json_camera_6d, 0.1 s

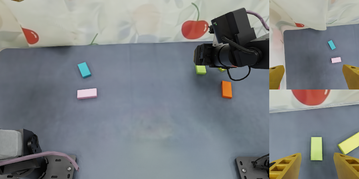R 242 -109 619, 0 -16 99, 100 3 0, 52. L -293 -193 387, -1 8 100, 100 0 1, 94. Camera 537, 1 -56 -83
{"right": {"position": [0.242, -0.109, 0.619], "rotation": [0.034, -0.987, -0.157, 0.999, 0.034, 0.004], "gripper": 0.052}, "left": {"position": [-0.293, -0.193, 0.387], "rotation": [0.002, -0.997, 0.079, 1.000, 0.003, 0.014], "gripper": 0.094}}

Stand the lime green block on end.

{"right": {"position": [0.242, -0.105, 0.625], "rotation": [0.038, -0.985, -0.168, 0.999, 0.041, -0.017], "gripper": 0.052}, "left": {"position": [-0.293, -0.193, 0.387], "rotation": [0.002, -0.997, 0.079, 1.000, 0.003, 0.014], "gripper": 0.094}}
